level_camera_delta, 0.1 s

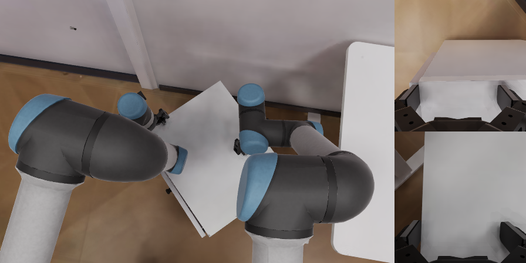R 199 1262 244, 17 93 -33, -82 -5 -56, 85. L -158 1262 302, 8 100 0, 82 -6 57, 85. Camera 989, 0 97 23, 100 0 0

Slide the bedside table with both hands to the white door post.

R485500494499502502499 L499500507501503499500
